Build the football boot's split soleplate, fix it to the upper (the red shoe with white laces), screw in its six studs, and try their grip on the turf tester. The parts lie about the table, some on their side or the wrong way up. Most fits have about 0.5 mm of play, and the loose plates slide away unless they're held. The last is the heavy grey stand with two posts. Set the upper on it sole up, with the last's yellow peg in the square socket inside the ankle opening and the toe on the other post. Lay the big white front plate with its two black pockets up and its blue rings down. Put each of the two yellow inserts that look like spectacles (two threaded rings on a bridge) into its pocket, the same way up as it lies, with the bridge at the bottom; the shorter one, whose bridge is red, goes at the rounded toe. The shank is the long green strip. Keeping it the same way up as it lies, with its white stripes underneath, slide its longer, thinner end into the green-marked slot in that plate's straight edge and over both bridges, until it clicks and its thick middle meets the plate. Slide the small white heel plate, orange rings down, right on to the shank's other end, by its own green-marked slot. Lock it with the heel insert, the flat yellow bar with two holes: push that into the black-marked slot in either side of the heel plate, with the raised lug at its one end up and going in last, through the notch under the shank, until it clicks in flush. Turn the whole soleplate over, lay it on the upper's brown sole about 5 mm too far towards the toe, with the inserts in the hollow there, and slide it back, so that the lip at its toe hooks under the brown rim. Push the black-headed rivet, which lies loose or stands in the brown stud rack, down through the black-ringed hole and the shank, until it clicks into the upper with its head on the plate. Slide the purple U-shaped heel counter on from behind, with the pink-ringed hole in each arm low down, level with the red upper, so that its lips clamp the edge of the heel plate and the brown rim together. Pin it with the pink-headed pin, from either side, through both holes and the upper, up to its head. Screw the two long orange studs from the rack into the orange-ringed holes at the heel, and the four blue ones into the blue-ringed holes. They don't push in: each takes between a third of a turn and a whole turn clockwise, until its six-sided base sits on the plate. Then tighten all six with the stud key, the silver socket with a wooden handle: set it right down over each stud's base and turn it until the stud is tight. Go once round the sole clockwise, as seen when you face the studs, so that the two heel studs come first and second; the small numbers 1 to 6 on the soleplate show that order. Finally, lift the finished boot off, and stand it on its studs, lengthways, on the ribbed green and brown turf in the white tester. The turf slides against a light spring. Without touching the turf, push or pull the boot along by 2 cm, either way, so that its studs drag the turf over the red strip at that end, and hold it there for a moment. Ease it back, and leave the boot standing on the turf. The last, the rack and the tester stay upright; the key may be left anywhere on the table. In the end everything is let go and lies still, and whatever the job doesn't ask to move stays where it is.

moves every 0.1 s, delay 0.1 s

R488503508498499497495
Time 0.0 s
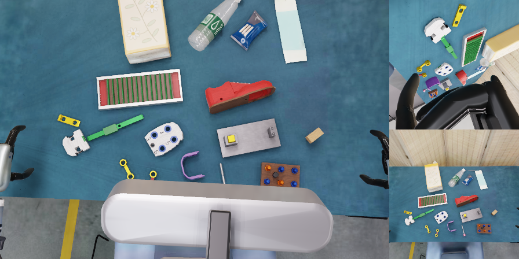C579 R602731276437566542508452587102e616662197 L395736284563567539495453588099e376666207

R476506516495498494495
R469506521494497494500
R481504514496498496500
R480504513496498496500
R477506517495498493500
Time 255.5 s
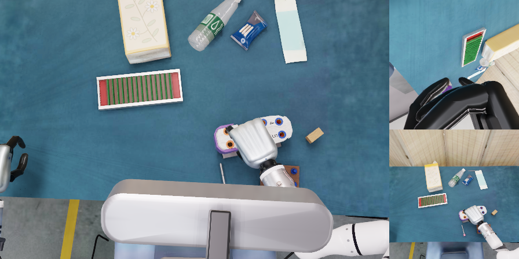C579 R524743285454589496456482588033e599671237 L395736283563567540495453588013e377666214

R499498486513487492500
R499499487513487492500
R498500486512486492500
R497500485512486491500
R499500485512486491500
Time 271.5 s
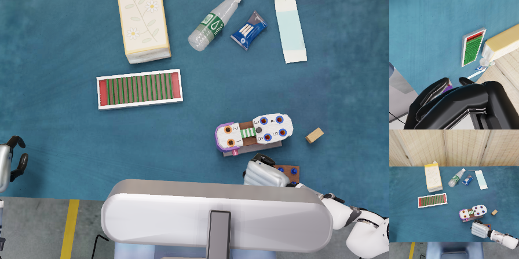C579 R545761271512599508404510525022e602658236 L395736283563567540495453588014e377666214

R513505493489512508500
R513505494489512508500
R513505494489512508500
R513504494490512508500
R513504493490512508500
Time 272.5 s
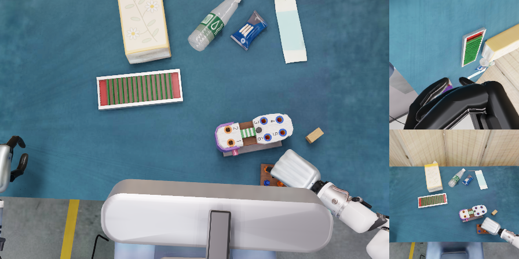C579 R557764266477594474422499563022e606660231 L395736283563567540495453588014e377666214

R503506496497504502500
R502508496497503502500
R501509495496503503500
R501508495497503502500
R500508494497502502500
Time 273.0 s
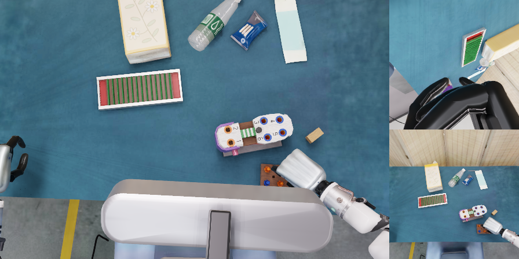C579 R560767265469590469429500571023e606662230 L395736283563567540495453588014e377666214

R501508495497502502500
R500505496
R498503496
R498501497
R498501497
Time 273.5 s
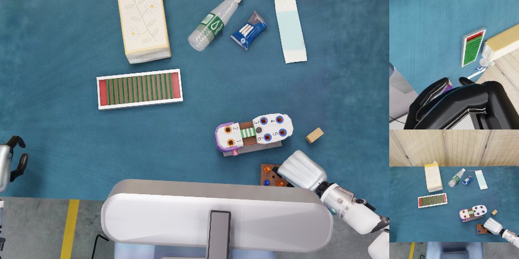C579 R560769264467589468431500572023e606664229 L395736283563567540495453588014e377666214

R498501497
R498501497
R499501497
R500501498
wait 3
R498505498
R497509497500501501500
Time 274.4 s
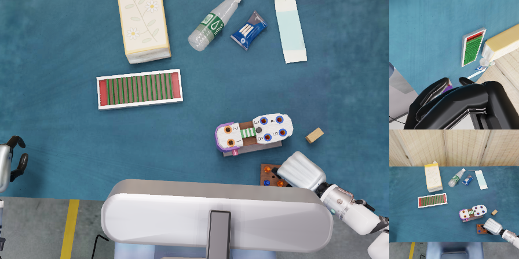C579 R560770263466588467431500572023e606665229 L395736283563567540495453588014e377666214

R497510497
R498506500
R498505501
R499506501
R499507500
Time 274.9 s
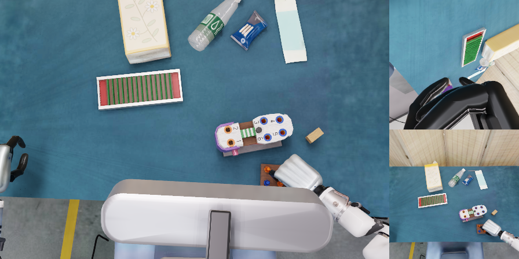C579 R559774262465588467431500573023e606669229 L395736283563567540495453588014e377666214

R499506501
R500503502500500500489
R500501502500500500489
R500501501500500500481
R499501500500500500486
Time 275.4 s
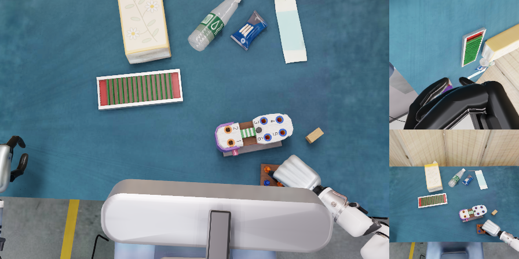C579 R559776262465588467431500573015e605671229 L395736283563567540495453588014e377666214

R500501501500500500491
R500501500500500500491
R500501500500500500491
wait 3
R500494500
R500488500
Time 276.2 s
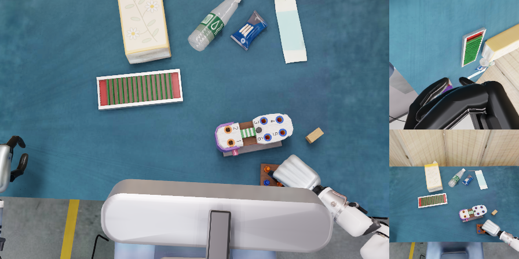C579 R558776262465588467431500573014e605671229 L395736283563567540495453588014e377666214

R501481502
R502478502
R497465508501499499491
R491454513501497499491
R487449518502496500491
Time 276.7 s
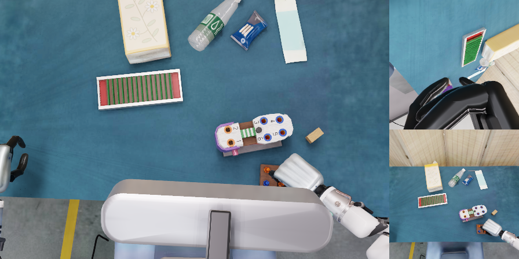C579 R557764262466588466430501572014e606659230 L395736283563567540495453588014e377666214

R486450518501496500491
R478458524501494499491
R472464530502492499491
R470477529502491500491
R472487527502491500491
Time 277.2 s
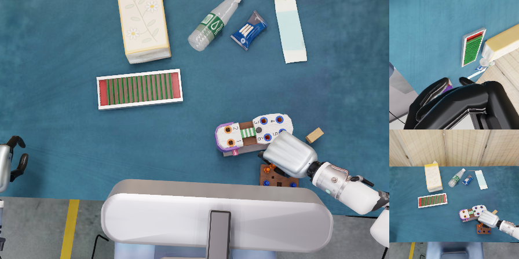C579 R546744273469588463424500565014e598640235 L395736283563567540495453588015e377666214

R474494523501492499491
R472496523501492500491
R471499524501492500491
R471501523501492500491
R473504521501493500491
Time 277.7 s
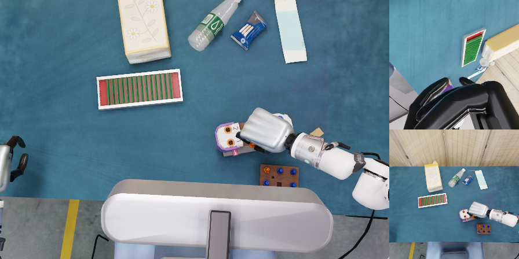C579 R533742286475588460416500554014e589640244 L395736283563567540495453588015e377666214

R476506519501493500491
R479505515500494500491
R483504512500495500491
R488503508501496500491
R492505505
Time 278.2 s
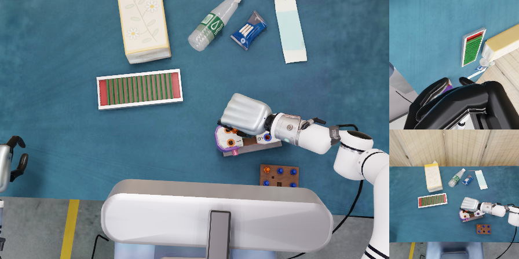C579 R524745295479589459411500546014e581645251 L395736283563567540495453588015e377666214

R494507503
R495507502499499501491
R495505502
R496505502500498500491
R496505502
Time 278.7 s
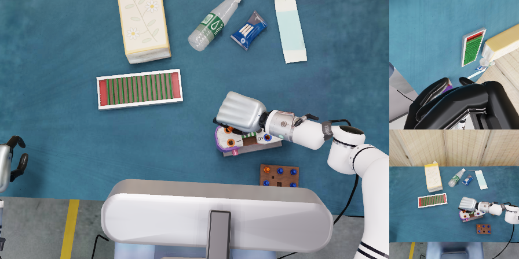C579 R522748297480588458410500545014e579649253 L395736283563567540495453588015e377666214

R496505502
R496503501
R498501500
hold
hold
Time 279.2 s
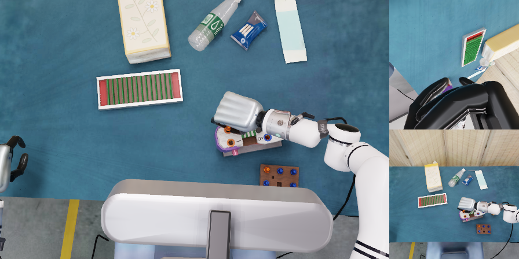C579 R521750298480589458410501543014e577651254 L395736283563567540495453588015e377666214

hold
hold
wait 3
R500501500500499493491
R501503500500499486491
R500501503497499482491
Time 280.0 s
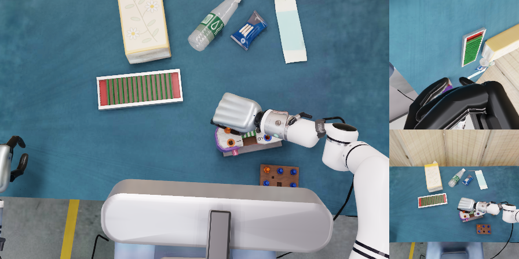C579 R521751297486589457410506543013e574649254 L395736283563567540495453588015e377666214

R501501503494500482491
R500501504496499483491
R499502502496498485491
R498502502498498491491
R498501502500498496491
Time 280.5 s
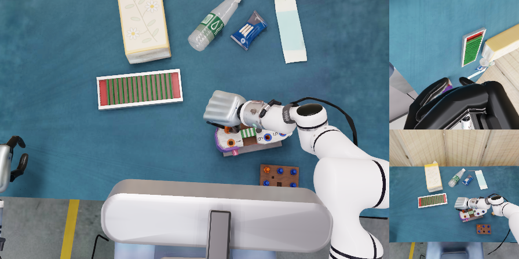C579 R520752298509585448415534541013e558640256 L395736283563567540495453588015e377666214

R498501501
R497500502
R498500501504500507491
R500500501507500515491
R502499499506503519491
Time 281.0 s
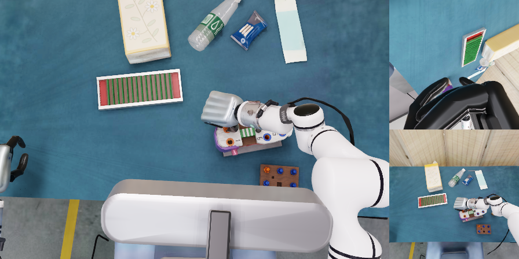C579 R519752298507588452413529539013e560642256 L395736283563567540495453588015e377666214

R502499499506502519491
R502499499505502517491
R502500499505501515491
R502501499503501509491
R501501499501501503491
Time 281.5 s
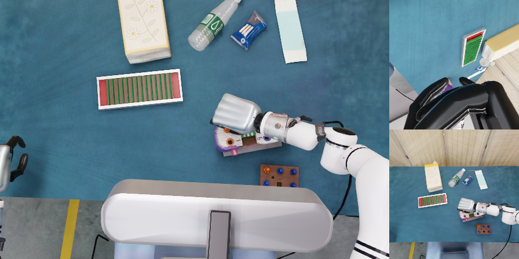C579 R521752298482591462409500542013e578652253 L395736283563567540495453588015e377666214

hold
hold
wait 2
R500500501500500500514
R500500501500500500506
hold
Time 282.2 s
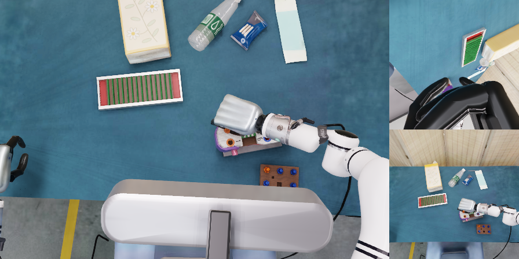C579 R521753298480591462410498543013e579654253 L395736283563567540495453588015e377666214

hold
hold
hold
R500500500500500500515
R500500500500500500515
R500500500500500500509
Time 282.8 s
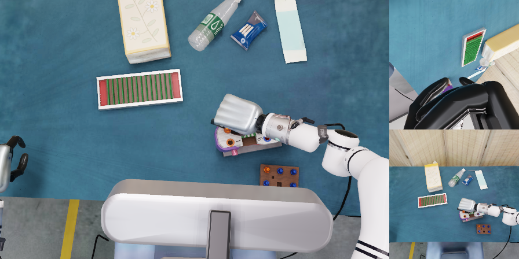C579 R521753298480591463410498543020e579654253 L395736283563567540495453588015e377666214

hold
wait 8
R500487500
R500474500
R501476503499497500508
R502487502496494500508
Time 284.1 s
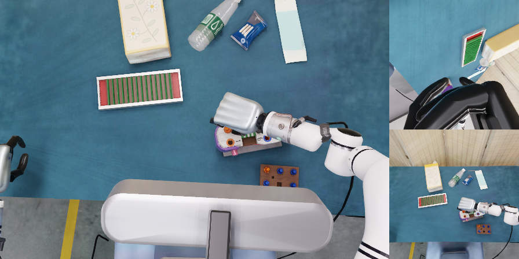C579 R520747298480590461409498542023e579650253 L395736283563567540495453588015e377666214

R501499500497494499506
R499506499499496499500
R499509498499497500500
R500508499
R501508498499498500500
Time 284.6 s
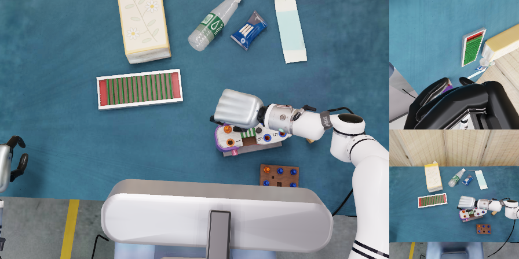C579 R521746298483589457407499536027e576650254 L395736283563567540495453588015e377666214

R501506499
R500504499
R500502499
hold
hold
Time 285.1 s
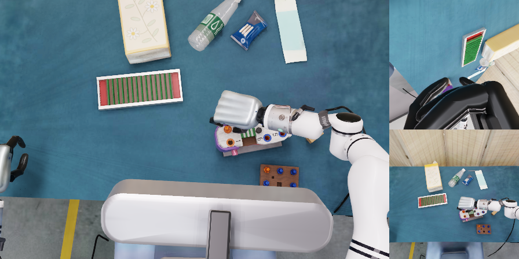C579 R521749298483588456406500535027e575653255 L395736283563567540495453588015e377666214

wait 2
R501505499
R501509499
R501508499499500499500
R501506499
R501506500
R501508500
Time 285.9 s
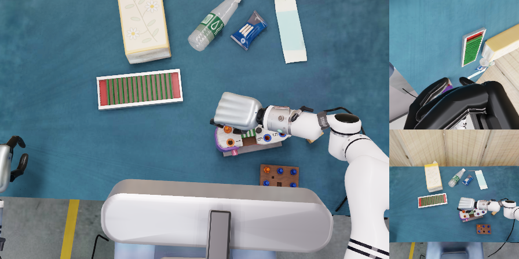C579 R521751298484588455406501535027e575655255 L395736283563567540495453588015e377666214

R501506500
R500503499500500500492
R500502500500500500492
R500502500500500500485
R500502500500500500488
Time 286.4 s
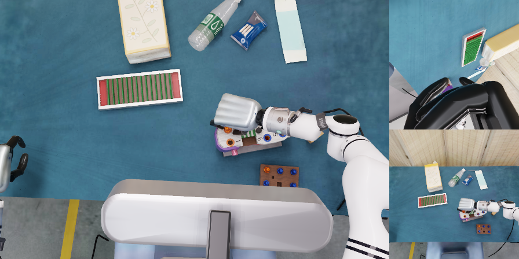C579 R521754298484588455406501535021e575657255 L395736283563567540495453588015e377666214

hold
hold
R501500500500508500500
R501500500500516500500
R501501500499520500500
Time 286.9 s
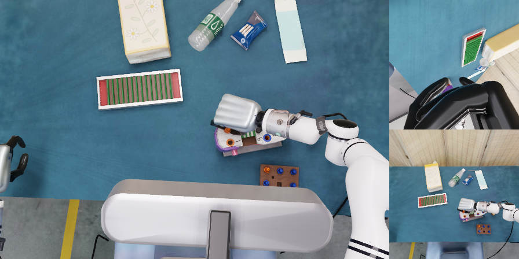C579 R521754297481588457409500541015e577656254 L395736283563567540495453588015e377666214

R501501501499520500500
R502501500498521501500
R502500499497521501500
R502501499497521501500
R502501500498521501500
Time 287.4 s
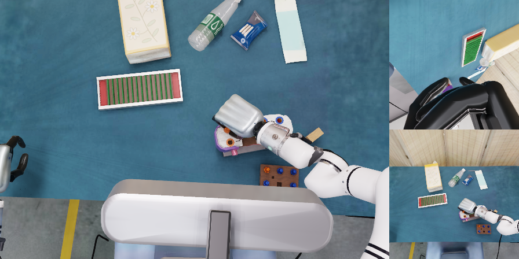C579 R521754297469589467427500568015e585655250 L395736283563567540495453588015e377666214

R501501500498521502500
R501500500498521501500
R501501500499520500500
R501501500499520501500
R501501500499520501500
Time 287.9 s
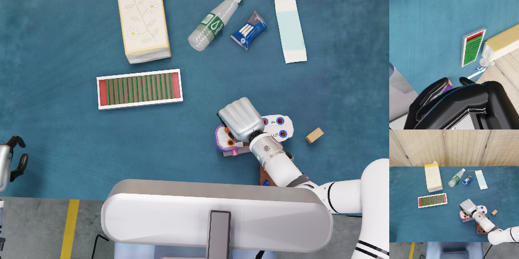C579 R521754297459588477452500588015e580656253 L395736283563567540495453588015e377666214

R501501500499519500500
R501501500500519500500
R501501499500520500500
R501501499500512499518
R501501499499504499518
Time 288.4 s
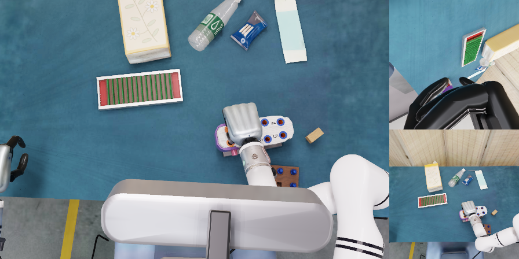C579 R521754298453588493484500599015e570663256 L395736283563567540495453588015e377666214

R501501500499500500510
R500500500500500500505
hold
hold
hold
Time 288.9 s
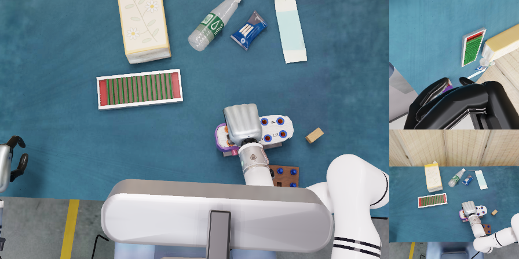C579 R521755298453588494487500599022e569664257 L395736283563567540495453588015e377666214

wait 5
R500497500500500500508
R500495500500500500508
R500490502500492500506
R499486504501484500500
R502490505501481500500
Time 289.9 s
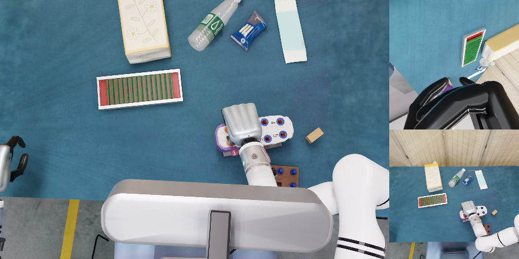C579 R521752297454588490480501598027e572661256 L395736283563567540495453588015e377666214

R501496502500481500500
R503499501500481500500
R502499501501481500500
R503501501501481499500
R502501500500481499500
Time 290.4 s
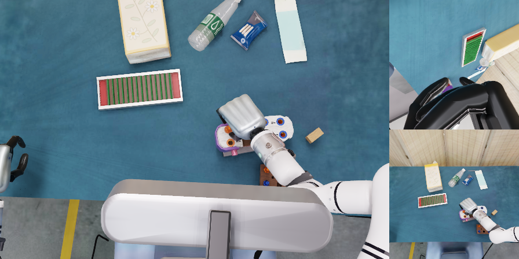C579 R521750298459588475449500586027e584654251 L395736283563567540495453588015e377666214

R502500500501481499500
R503500500501480499500
R504501500501480498500e511506493
R506502502503479497500e494497504
R504503500503477497500
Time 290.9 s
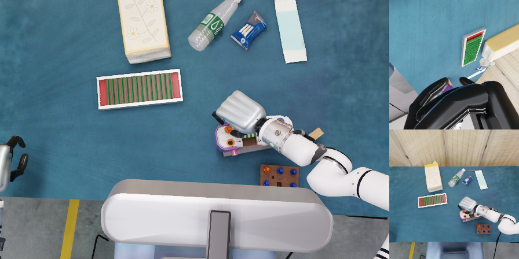C579 R520750298465586463426499567027e591656246 L395736283563567540495453588015e377666214

R502503498503475497500
R500504497503476497500
R498506497502478499500
R499508496501487499500
R498509495500495499500
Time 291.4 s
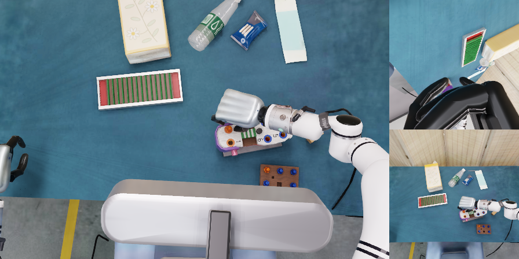C579 R522751299482588456407500537027e581657252 L395736283563567540495453588015e377666214

R500506498
R501504499500499500492
R501503499500499500492
R501504498500500500485
R501503498500500500488
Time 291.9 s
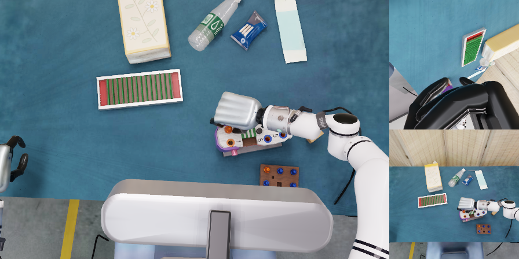C579 R521753298483588456406500535021e580659253 L395736283563567540495453588015e377666214

R500502499
hold
R500501499499508500500
R500501498499515500500
R501501499499519500500
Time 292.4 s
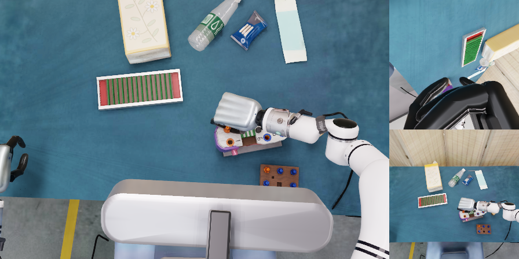C579 R521754298480589458409499541014e582659251 L395736283563567540495453588015e377666214

R502501499499520500500
R502501499498521500500
R502501499497521501500
R500499499496519503500
R501501498495515503500
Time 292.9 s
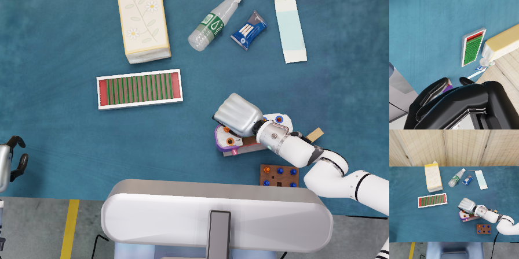C579 R521754299472590468423499564014e595663243 L395736283563567540495453588015e377666214

R501501499497516502500
R501501499499518501500
R501501499499520501500
R501501500499520501500
R500501500499520501500
